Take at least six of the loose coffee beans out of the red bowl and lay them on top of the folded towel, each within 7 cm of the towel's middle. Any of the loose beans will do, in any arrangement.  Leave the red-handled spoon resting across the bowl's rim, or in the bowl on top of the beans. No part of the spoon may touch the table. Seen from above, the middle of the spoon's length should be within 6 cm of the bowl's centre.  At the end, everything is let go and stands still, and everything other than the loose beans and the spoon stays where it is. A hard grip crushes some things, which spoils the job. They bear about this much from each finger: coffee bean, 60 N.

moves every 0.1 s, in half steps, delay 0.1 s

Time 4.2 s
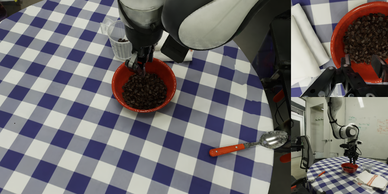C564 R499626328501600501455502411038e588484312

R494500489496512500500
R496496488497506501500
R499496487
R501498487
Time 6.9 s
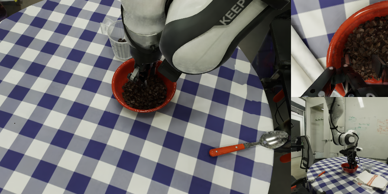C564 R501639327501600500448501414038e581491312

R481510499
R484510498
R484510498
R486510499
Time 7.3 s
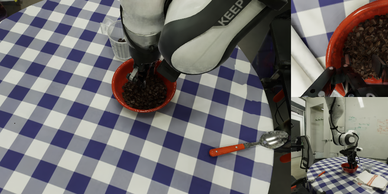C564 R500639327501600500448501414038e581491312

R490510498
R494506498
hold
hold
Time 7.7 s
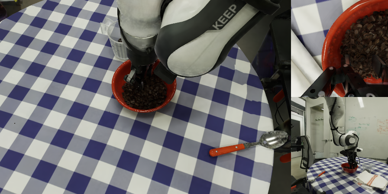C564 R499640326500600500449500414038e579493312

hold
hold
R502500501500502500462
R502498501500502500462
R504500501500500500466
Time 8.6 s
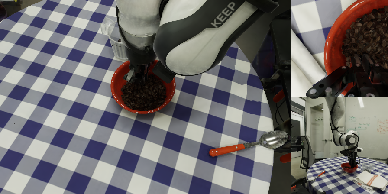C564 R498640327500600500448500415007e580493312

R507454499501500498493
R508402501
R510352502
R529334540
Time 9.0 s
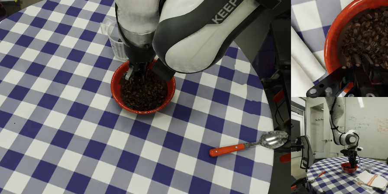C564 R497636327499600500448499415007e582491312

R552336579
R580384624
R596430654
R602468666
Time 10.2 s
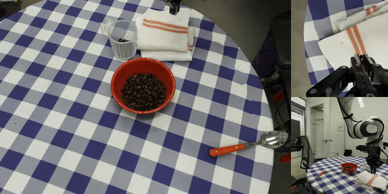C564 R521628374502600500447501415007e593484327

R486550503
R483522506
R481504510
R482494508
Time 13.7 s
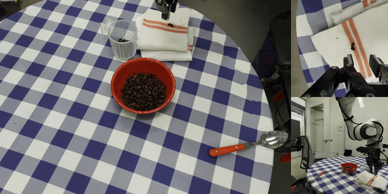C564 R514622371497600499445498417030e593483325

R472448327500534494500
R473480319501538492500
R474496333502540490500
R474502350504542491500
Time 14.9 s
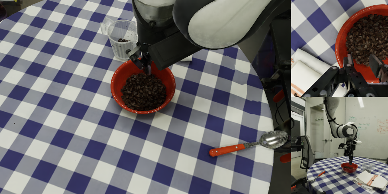C564 R505624325500600498415499447030e591481309

R486498507504506500500
R488500508505504498500
R489500506
R494502504
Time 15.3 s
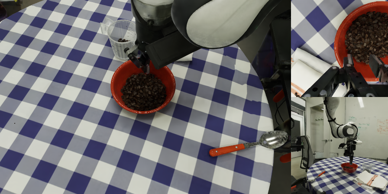C564 R504623326499600498414498449030e591481309

R499504502
R504504501
R506500502
R506498502
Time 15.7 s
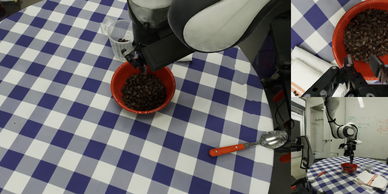C564 R503624326500600500414500449030e590482308

R504496500
R503496499
R503498499
hold
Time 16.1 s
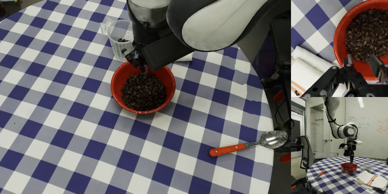C564 R503624327501600500414501449030e590482308

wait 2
R500522496
R496546494
R494566493
R490580494
R483578493
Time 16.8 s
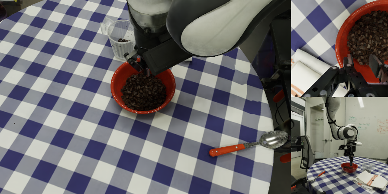C564 R505628326503600500414503448030e588484308

R481572494498502506500
R480556496497502507500
R480544496497502507500
R480528496497504507500
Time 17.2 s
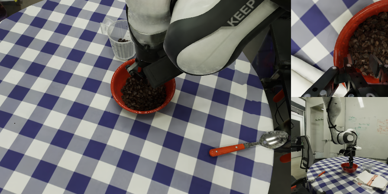C564 R505637326504600501415504448030e583489308

R483518495497504507500
R484512496497504507500
R486510497495504507500
R486510497495504507500
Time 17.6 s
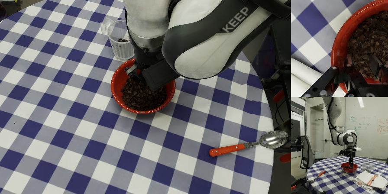C564 R504639326504600502415504448030e581490308

R486510497495504507500
R488510497497502507500
R493510497
R496508499
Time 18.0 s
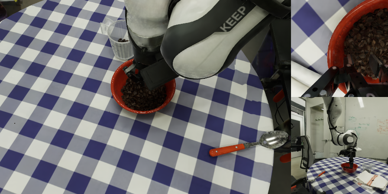C564 R502639326501600500414501450030e581490308

R501508498
R503508499
R504508500
R505508498
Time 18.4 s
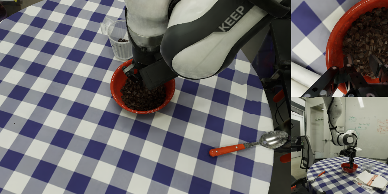C564 R502639326500600500414500449030e581491308

R505508498
R505508498
R505508498
R505508498
R505508498
R505486498
R505464498
R505442498
R505418498
R509412499
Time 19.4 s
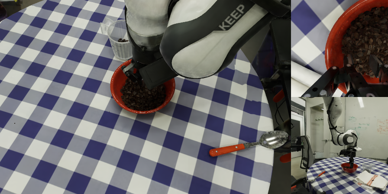C564 R501638326499600500414499449030e582490308

R516414498
R524432499500500494500
R528450500501500492500
R532466502501500492500
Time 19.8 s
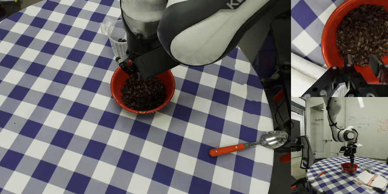C564 R499630326497600499414497449030e585487308

R532472502501500492500
R530474501503500493500
R529472503503498493500
R523472503
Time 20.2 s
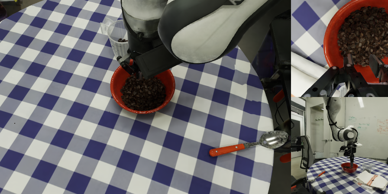C564 R500629326499600499414499449030e586485308

R517478500
R511486500
R504496500
hold
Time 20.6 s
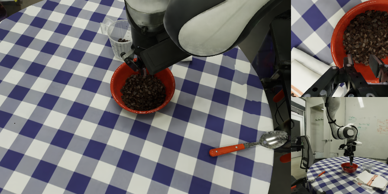C564 R503625326501600500415500448030e589483308

R497506501
R495506502
R495506502
R493506501
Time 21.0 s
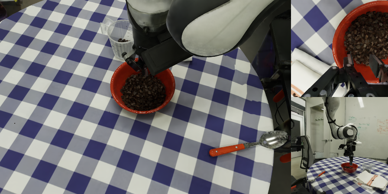C564 R503626326501600500414501448030e589483307

R493506501
R493506501
R493506501
R493504501
R493504501
R491502501
R493500501
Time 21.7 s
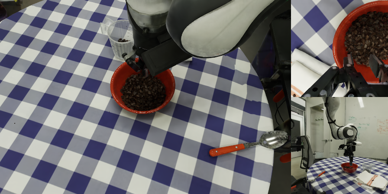C564 R503626326501600500414501448030e589483307

R494500500
hold
hold
hold
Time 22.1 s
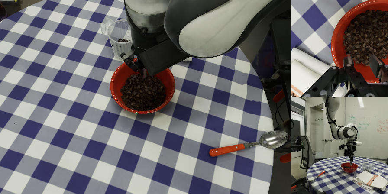C564 R502626326501600500414501448030e588483307

hold
R495520496499490502512
R490540494499478502512
R488558493499466502509
R490568494498458499500
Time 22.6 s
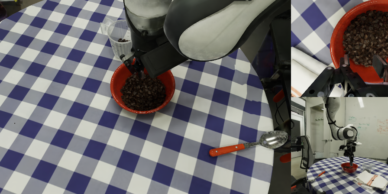C564 R502628325500600501417501445042e587485307

R492564499498468499500
R492554503497480501500
R491540505497488501500
R492528503497492503500
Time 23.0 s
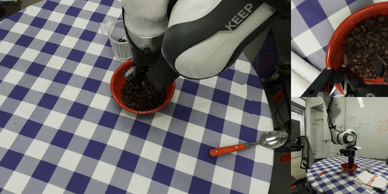C564 R502639325501600501425502434043e582490308

R493516501497494503500
R494506500497496503500
R496500500
hold
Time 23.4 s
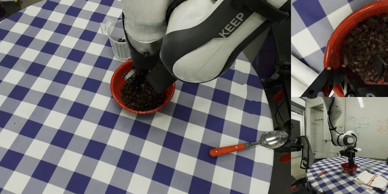C564 R501640325501600501425502433043e580492309

hold
hold
hold
hold
hold
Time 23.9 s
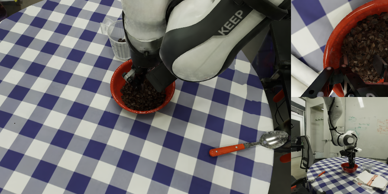C564 R501640325500600500426500432043e580492310

hold
hold
hold
hold
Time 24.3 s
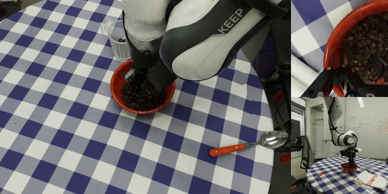C564 R501640325500600500427500432043e580492310

hold
hold
R501500498500500500460
R501500498500500500460
R501500498500500500462
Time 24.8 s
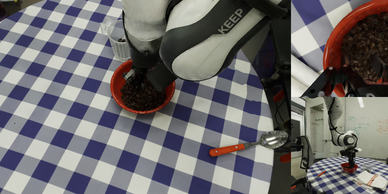C564 R501640325500600500427500432034e580492310

R506500500501500498471
R507502503501500498480
R510500502501500498489
R510500502501500498491
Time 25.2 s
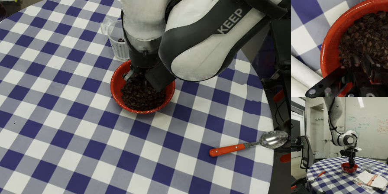C564 R500640324499600500427499432008e580492310

R510500502501500498494
R510476502501500498494
R510452502501500498494
R509402504
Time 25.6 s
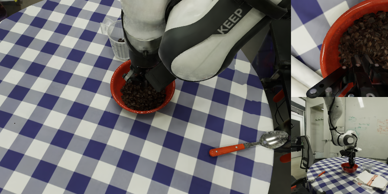C564 R499639324499600500427499432007e582490310

R513354505
R525338545
R538340582
R555386627
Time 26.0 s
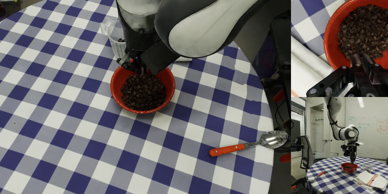C564 R498625327498600499426498433007e587485310

R564434657500498494494
R565472670500498494494
R560490673500498494494
R549512657
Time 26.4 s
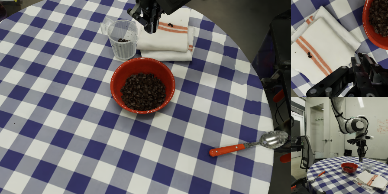C564 R505614351498600500426499432007e595480316

R538526642
R520560601
R506586567
R491596533
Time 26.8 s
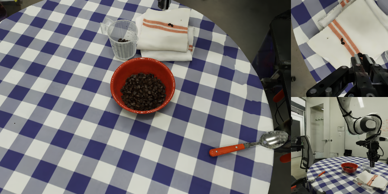C564 R513618372500600500426500432007e594482323

R481596514
R479576504
R477554504
R480526507
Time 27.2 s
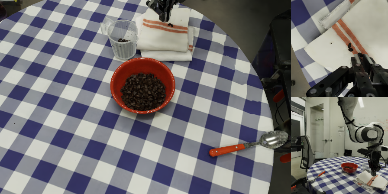C564 R514634374502600500427501432007e587489327

R482508508
R482496508
R484494507
R485494505
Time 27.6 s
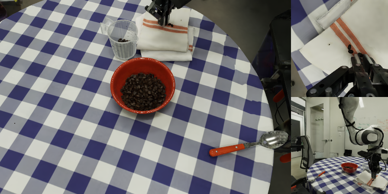C564 R513635375502600500427501432007e585491327

R486496503
R488496502
R493498501
hold
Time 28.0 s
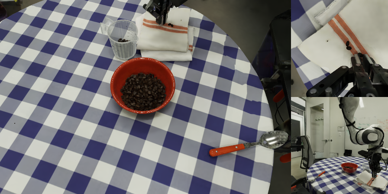C564 R511635375501600500427500432007e585491328

hold
hold
hold
hold
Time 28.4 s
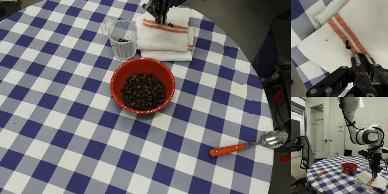C564 R511635375500600500427500432007e585492328

hold
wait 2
R500500500500500500524
R500500500500500500524
R500500500500500500521
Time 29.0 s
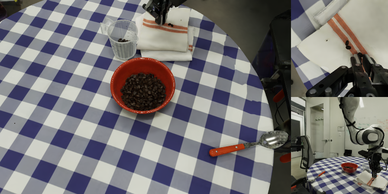C564 R511635375500600500427500432013e585492328

R500500500500500500513
hold
hold
hold
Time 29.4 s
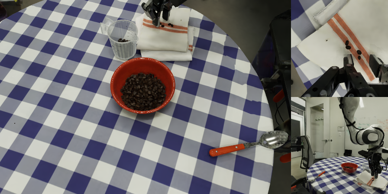C564 R511635375500600500427500432030e585491328

hold
R500470500500500500508
R500440500500500500508
R498396473500500500505
R500360446
R499376390500498496500
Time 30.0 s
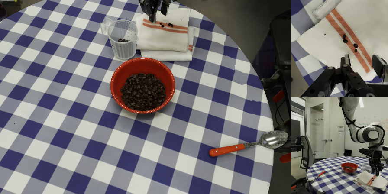C564 R508629375498600500427499432039e587489326

R500406345500498494500
R504450312501498492500
R508480303503496493500
R508494314503496493500
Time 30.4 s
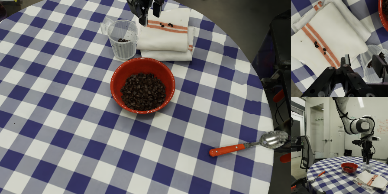C564 R502616350498600498429497429039e592482317

R507498331504498495500
R507512369506498496500
R509526402505498498500
R512536449507500499500
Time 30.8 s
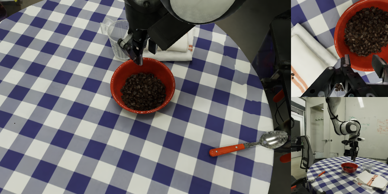C564 R500618325500600497432498427039e592481310

R514546482506500500500
R512538503506502500500
R512524507506502500500
R510510506
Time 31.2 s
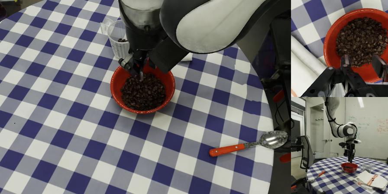C564 R500624322500600497432498427039e590482308

R510500506
R510496506
R510496506
R511496504
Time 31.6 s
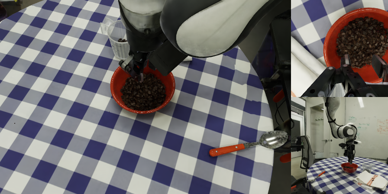C564 R500624322500600498432499427039e589483308

R511496504
R510494502
R506492500
R504492500
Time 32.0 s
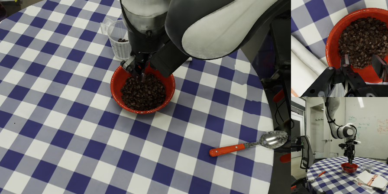C564 R501624322500600500431500427039e589483308

R502494501
hold
hold
hold
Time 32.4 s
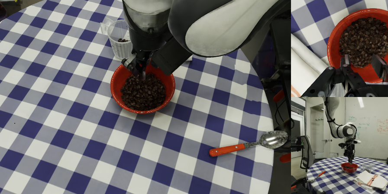C564 R502623323500600500431500428039e590482308

hold
hold
hold
hold
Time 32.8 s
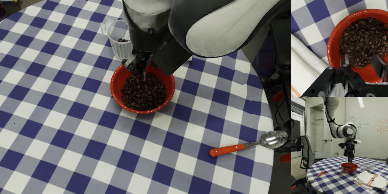C564 R502623323500600500431500427039e590482308

hold
R500522500
R500542500
R498560499
R496574500
R494574500
R492570499
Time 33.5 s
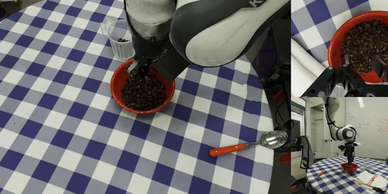C564 R503630323501600500431501427039e587484308

R488558497
R484548496
R482538497
R480532496
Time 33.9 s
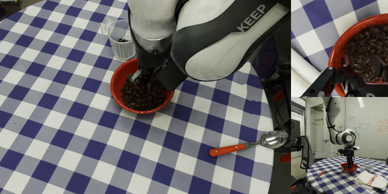C564 R504637323501600501431502427039e583488308

R480524496
R481518494
R481512494
R481512494
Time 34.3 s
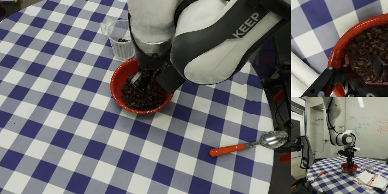C564 R504639323501600501432502427039e582490308

R483512495
R489510496
R494510498
R499506502
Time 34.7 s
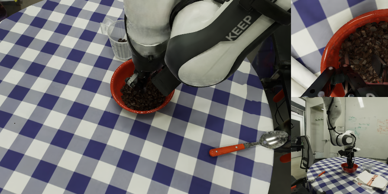C564 R502640322500600500431500428039e581491308

R501502503
R503502503
R504502501
R504502501
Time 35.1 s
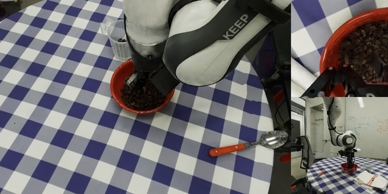C564 R501640322500600500431500427039e580491309

R504502501
hold
R504502501
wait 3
R504502501501500498462
R504502501501500498462
R506502502501500498465
R507502503501500498474
